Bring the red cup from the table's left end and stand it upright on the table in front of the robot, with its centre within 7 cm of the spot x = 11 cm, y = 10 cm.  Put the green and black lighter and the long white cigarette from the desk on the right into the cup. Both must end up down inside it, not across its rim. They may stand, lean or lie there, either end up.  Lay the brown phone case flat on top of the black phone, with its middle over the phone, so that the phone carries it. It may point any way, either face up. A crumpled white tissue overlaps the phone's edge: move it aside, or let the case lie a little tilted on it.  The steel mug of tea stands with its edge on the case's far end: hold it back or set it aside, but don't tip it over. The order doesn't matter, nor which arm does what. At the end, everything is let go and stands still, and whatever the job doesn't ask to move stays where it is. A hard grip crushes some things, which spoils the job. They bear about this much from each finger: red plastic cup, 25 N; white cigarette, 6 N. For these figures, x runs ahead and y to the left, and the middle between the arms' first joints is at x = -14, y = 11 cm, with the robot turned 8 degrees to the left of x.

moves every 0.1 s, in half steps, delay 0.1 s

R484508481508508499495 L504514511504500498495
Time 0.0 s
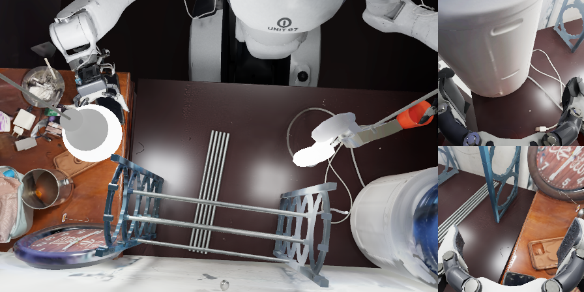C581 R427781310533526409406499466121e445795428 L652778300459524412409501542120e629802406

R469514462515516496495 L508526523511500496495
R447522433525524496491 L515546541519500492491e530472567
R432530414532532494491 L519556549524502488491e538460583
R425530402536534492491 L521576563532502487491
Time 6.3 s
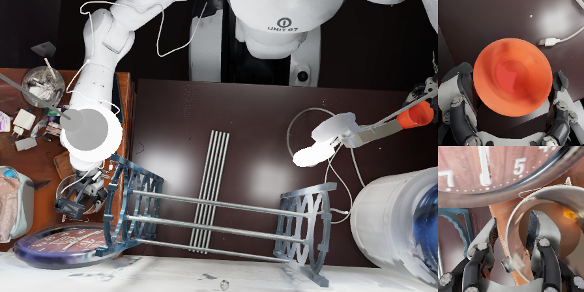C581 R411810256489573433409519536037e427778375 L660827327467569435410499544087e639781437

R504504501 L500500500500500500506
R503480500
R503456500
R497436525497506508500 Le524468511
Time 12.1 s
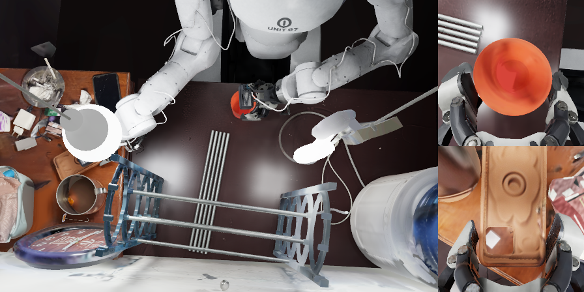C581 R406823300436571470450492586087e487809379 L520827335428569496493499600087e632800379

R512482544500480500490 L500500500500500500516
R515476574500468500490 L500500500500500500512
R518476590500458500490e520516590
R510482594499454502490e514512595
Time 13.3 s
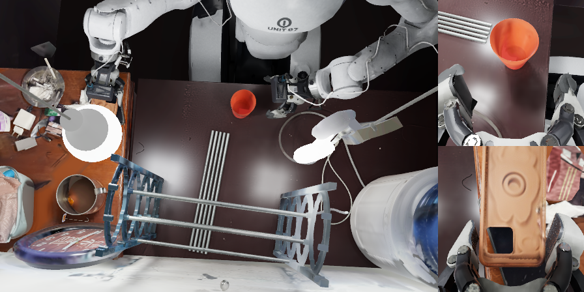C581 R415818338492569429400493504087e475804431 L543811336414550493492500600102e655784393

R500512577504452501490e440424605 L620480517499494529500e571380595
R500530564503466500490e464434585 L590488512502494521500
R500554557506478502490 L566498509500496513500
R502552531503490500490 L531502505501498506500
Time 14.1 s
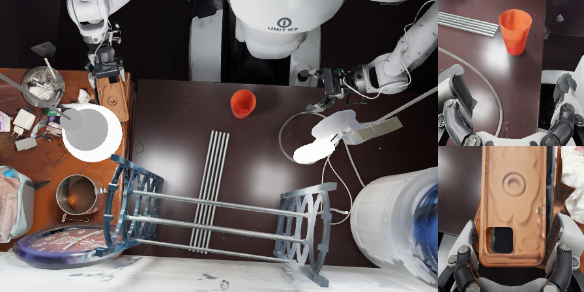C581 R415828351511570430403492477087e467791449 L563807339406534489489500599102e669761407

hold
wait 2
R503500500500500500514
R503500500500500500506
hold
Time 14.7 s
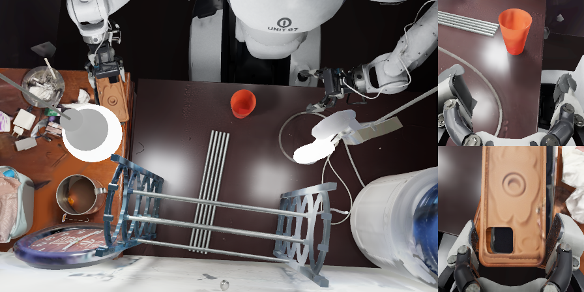C581 R416828351511570430403492477095e467791450 L563807339407534489489500599102e669761407

hold
hold
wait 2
R498474503
R497446508
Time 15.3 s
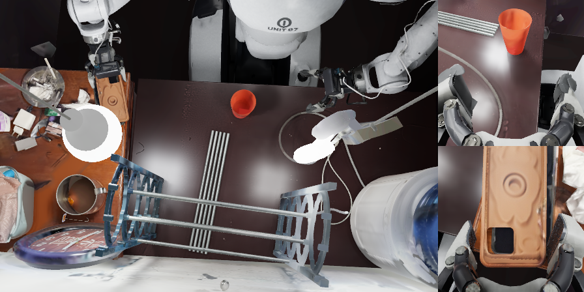C581 R416826351511570429403493477093e465787452 L563807339407534489489500599102e670761407

R457438531494490511485e451416553
R422446552487482520485e428356574
R388478577485478526469
R374494586479470532477e423366527
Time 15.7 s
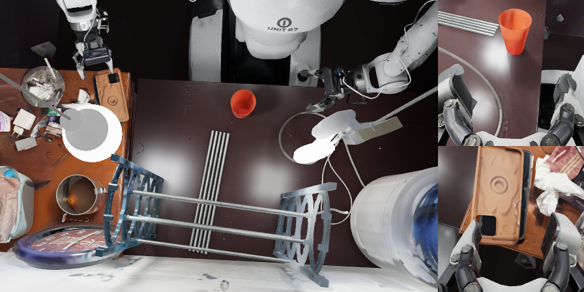C581 R405815356510564424406481471071e457773459 L563807339407534489489500599102e670761407

R356502597475462537465e414394498
R339500610470456540476e391402472
R333510615473456537486e375418444
R333522620479454532500e362440415
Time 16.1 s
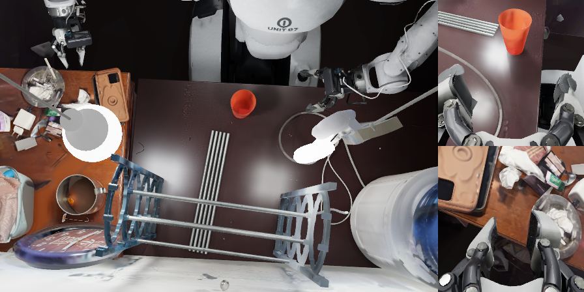C581 R385814364507555416414461468036e445760458 L563807339407534489489500599102e670761407

R362530609488460523482e374462409
R392532592496468515482e392480407
R434522563502480507488e430490433
R469510529506494502500e471496469
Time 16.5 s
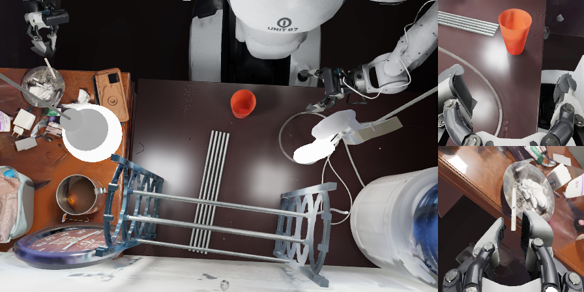C581 R366819378516551416425451456019e431756449 L563807339407534489489500599102e670761407

R493502502
hold
R497498498
R497498498
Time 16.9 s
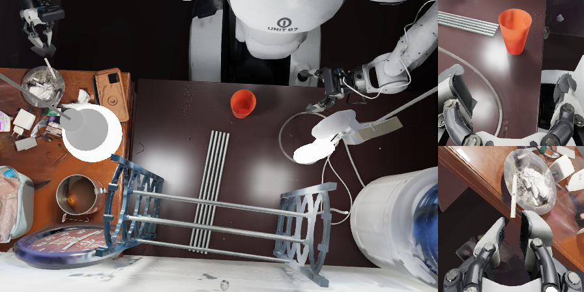C581 R365819379516552416425451455019e429755446 L563807339407534489489500599102e670761407

hold
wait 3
R498514489498504499500
R497530478498508499500
R497538470498508499500
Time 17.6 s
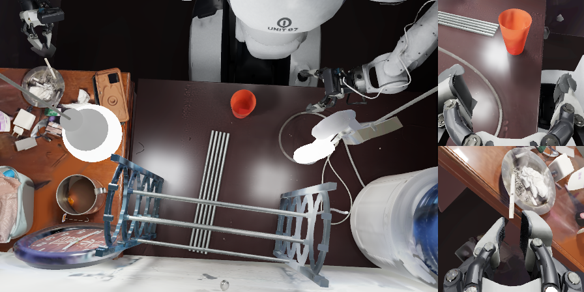C581 R364822377514552416424451457019e428757445 L563807339407534489489500599102e670761407

R500534470
R499526474
R498520479
R500512487500502500489
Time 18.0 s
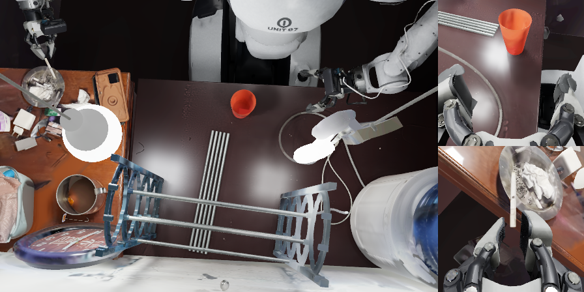C581 R364827372513551415423451459019e428761443 L563807339407534489489500599102e670761407

R499504494500502500489
R501500498498500499494
hold
hold
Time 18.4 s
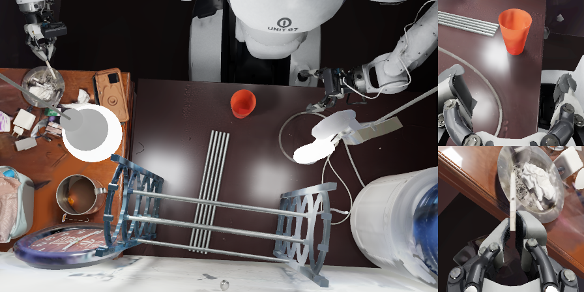C581 R364828371513551415423451459006e428762443 L563807339407534489489500599102e670761407

hold
hold
R500482500
R500464500
R499458502
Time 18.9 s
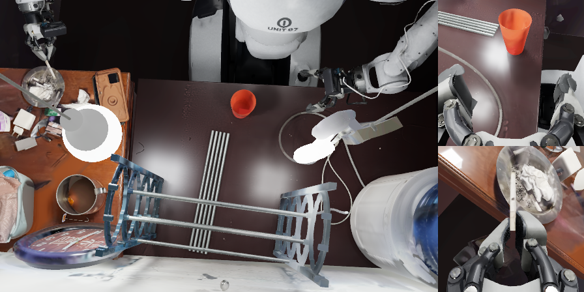C581 R364824370513551415423451459006e428760444 L563807339407534489489500599102e670761407

R500462503
R500478503e502478511
R500492503e499486504
R502504504
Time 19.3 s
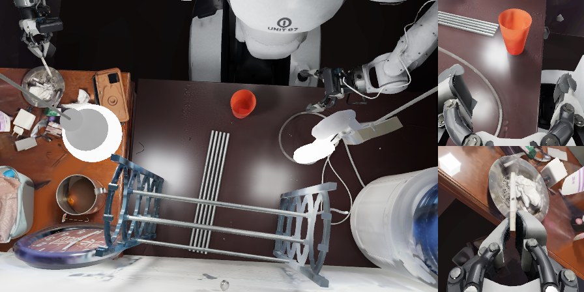C581 R364819371512550415423451460006e429757446 L563807339407534489489500599102e670761407

hold
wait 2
R517496488506506495500
R533490475513514490500
R565472453517522480500
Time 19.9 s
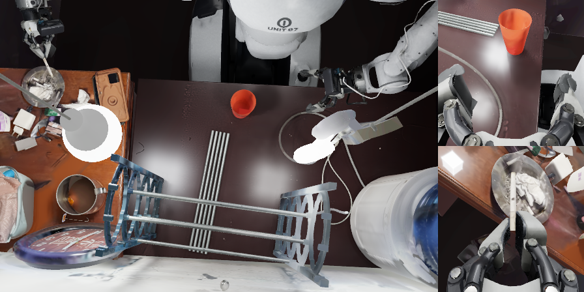C581 R367820369510555417419457461006e431757449 L563807339407534489489500599102e670761407

R582466439522526474500e547492547
R600458425524530471500e527452537
R616464424532532464500e508426526
R637468422541534458500e494420511
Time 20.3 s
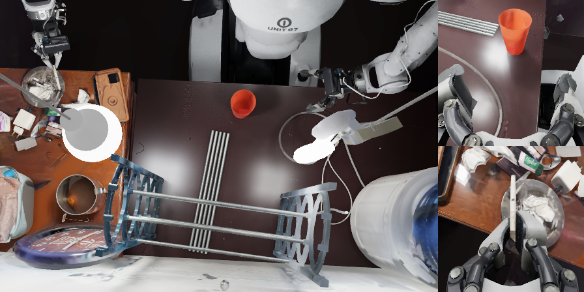C581 R378814358503564423407474474006e436754454 L563807339407534489489500599102e670761407

R659466416546534455500e476428492
R680468415551528455500e460446470
R691470417552520457500e442470447
R684472423548506466500e427496424
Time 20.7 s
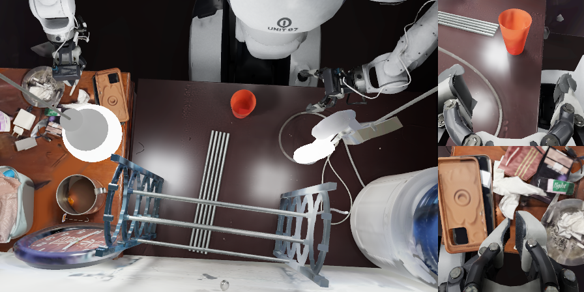C581 R404810344507582444400505495006e431745450 L563807339407534489489500599102e670761407

R655470428538496479500
R632472433534492485500
R634476437532486487500e431514364
R635478443532484491500e443510355
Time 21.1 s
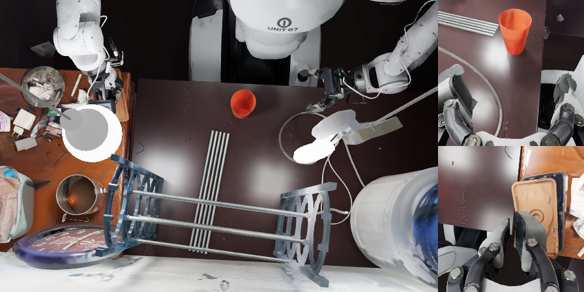C581 R433805332520593469402520495006e417745429 L563807339407534489489500599102e670761407

R634480450530484493500
R632484463529486494500
R629488474528488499500
R627492490528490503500
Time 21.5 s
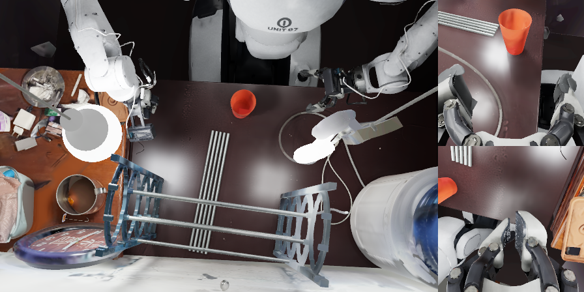C581 R460802325526596492404525493006e411742400 L563807339407534489489500599102e670761407

R626494499526494505500
R622498511524496508500e533444372
R617500517522498511500e546434377
R605498523518500516500
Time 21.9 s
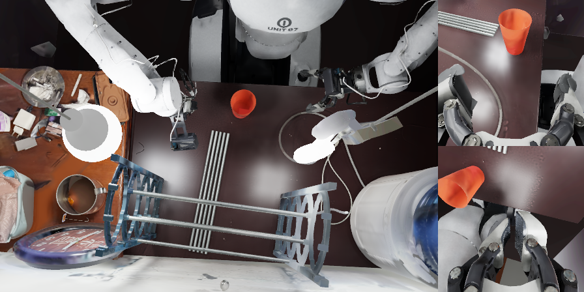C581 R485802328521597511402522496006e417734374 L563807339407534489489500599102e670761407

R606498529517500518500
R607502534517500518500
R607502534516500515500
R596502529515504521500e652362423
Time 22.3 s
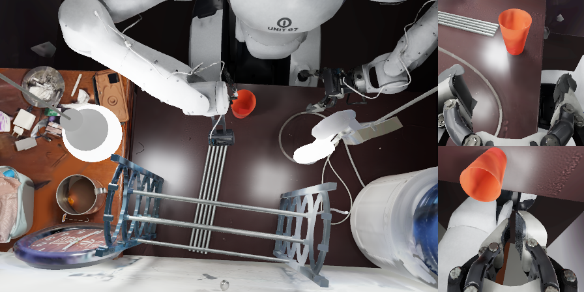C581 R507802336513596524401514499006e434721354 L563807339407534489489500599102e670761407

R597502527514504525500e666390434
R574504518510502520500
R554504511506500512500
R528502503e548480493
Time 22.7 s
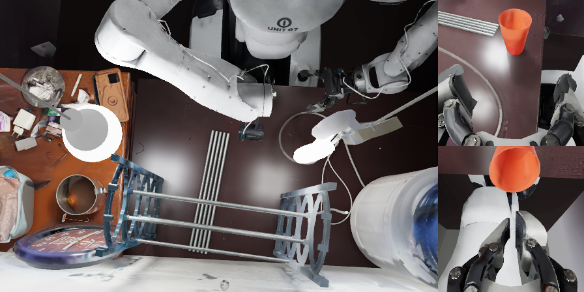C581 R523802341502594533400501502006e456705344 L563807339407534489489500599102e670761407

R508500499e522486501
R498498493
R501498496
hold
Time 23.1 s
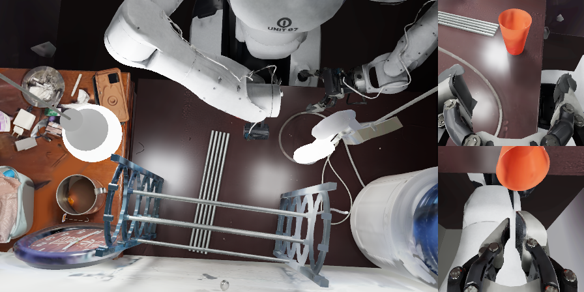C581 R524802341501594533400501502006e459703344 L563807339407534489489500599102e670761407

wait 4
R476500495496502499500
R453500490492504501500
R415500484488508503500e452462551
R390500481483510502500e440452570
R368498477480512503500
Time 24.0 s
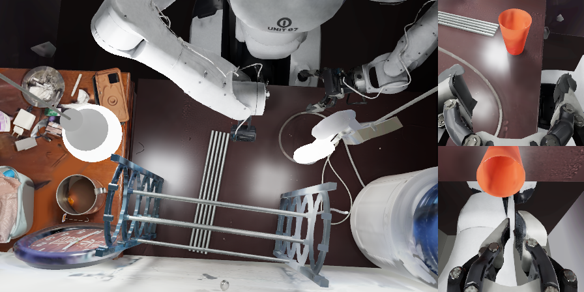C581 R509802337501597524400500506006e451699352 L563807339407534489489500599102e670761407

R365498477480512503500
R367498481482512501500e432478594
R369498482482512501500e445478598
R364500486482514504500
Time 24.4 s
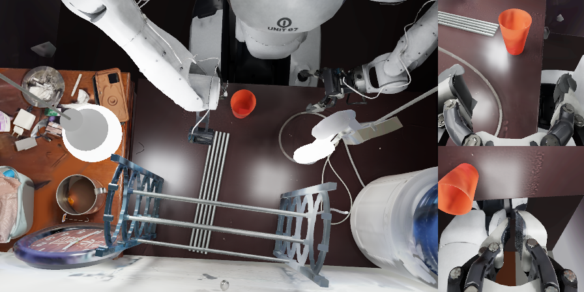C581 R482802332501600510401499513006e437695370 L563807339407534489489500599102e670761407

R366502493483514502500
R368508504484512501500
R368512509486512499500
R372516522488512499500
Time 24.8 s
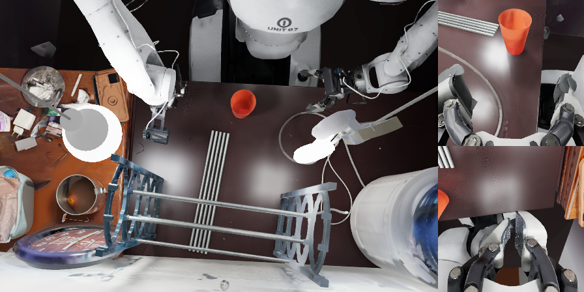C581 R455804331499600498402500520006e428695388 L563807339407534489489500599102e670761407

R371518526490512500500
R373522537492510501500
R372526545494510501500
R377528555497510500508e499504552
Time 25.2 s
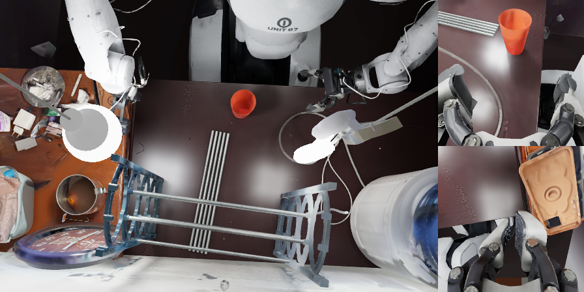C581 R430809338499600492403502526006e425697402 L563807339407534489489500599102e670761407

R378532561499510502508e499506542
R384534566499508502506
R384536569499508502500
R391532566500508500500
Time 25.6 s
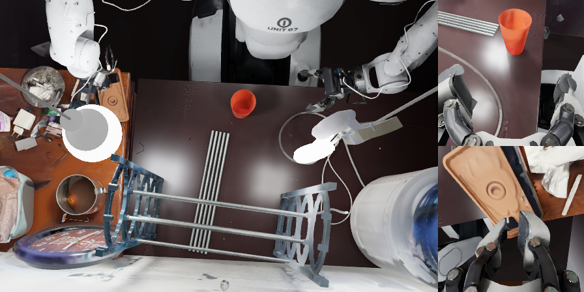C581 R406815350498600490405501530013e425697409 L563807339407534489489500599102e670761407

R400530561502508501500
R425524544
R449518532
R476510515
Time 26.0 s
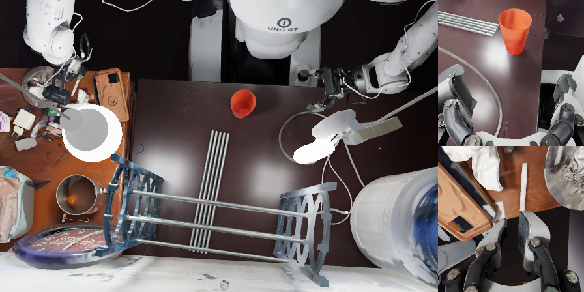C581 R391819359497600491406501533013e424699410 L563807339407534489489500599102e670761407

R492506507
R503504502
R503504502
R503504502
R503502500
hold
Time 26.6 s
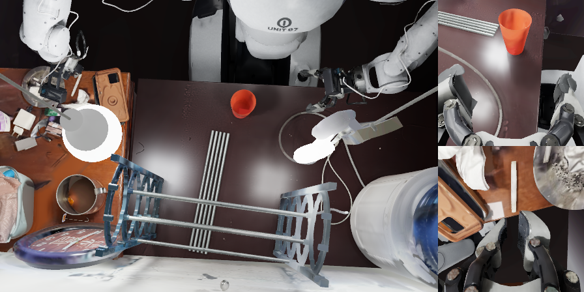C581 R390820360497600491406500533013e423700410 L563807339407534489489500599102e670761407

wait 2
R501522506
R502544511
R502554517
R500548513
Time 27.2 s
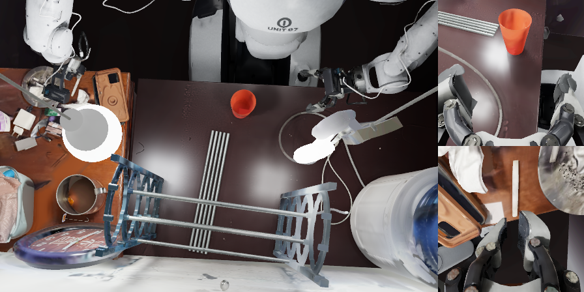C581 R390827361498600491406501533013e421703409 L563807339407534489489500599102e670761407

R500528507
R498508503
R494500501
R496500502
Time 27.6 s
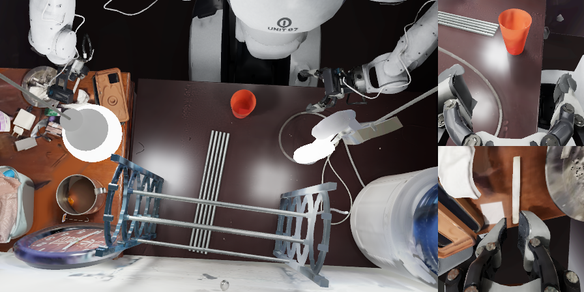C581 R391830362498600491406501533013e420705408 L563807339407534489489500599102e670761407

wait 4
R497502500
R496504502
R497504500
R500504500
R500504500
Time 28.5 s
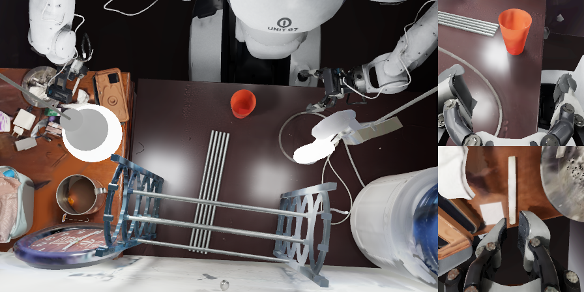C581 R390831362497600491406500533013e420706408 L563807339407534489489500599102e670761407

hold
R500504500
R501504498
R500504500
R500504500
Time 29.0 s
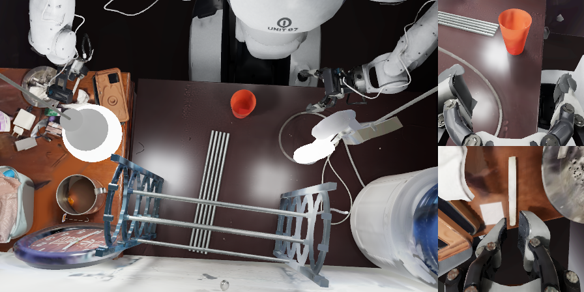C581 R390832362497600491406501533013e419706408 L563807339407534489489500599102e670761407

hold
R500504500
hold
R500504500
hold
R500504500
hold
hold
R500500500
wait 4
R500498500
R500498500500500500494
R500498500500500500494
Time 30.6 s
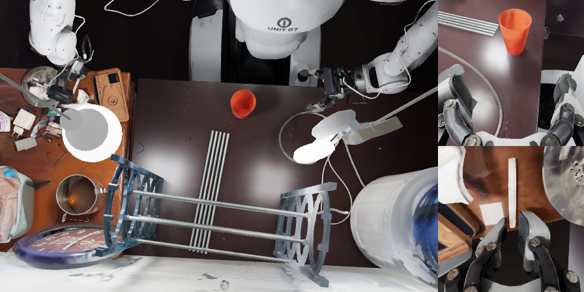C581 R390832362497600491406501533011e419707408 L563807339407534489489500599102e670761407

hold
hold
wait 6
R500480500
R500460500
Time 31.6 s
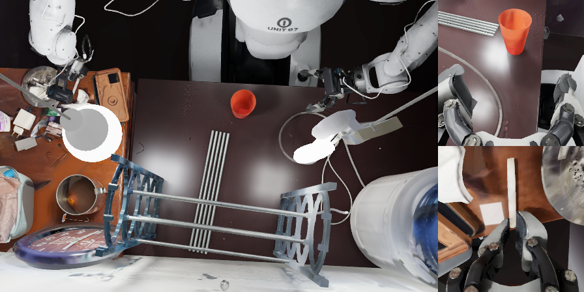C581 R390831363498600491406501533007e420705408 L563807339407534489489500599102e670761407

R497454498
R500458497
R500476497
R500490497
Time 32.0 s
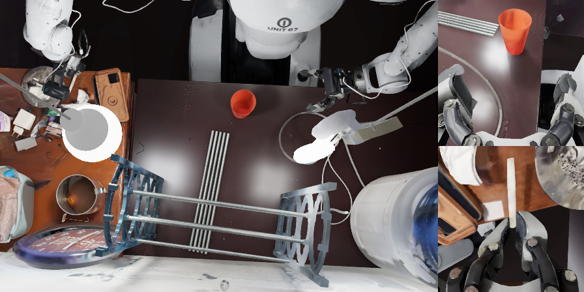C581 R390823363497600491406500533007e422701409 L563807339407534489489500599102e670761407

hold
hold
R521492485500502500500
R543484472497506500500
R577472450496508502500
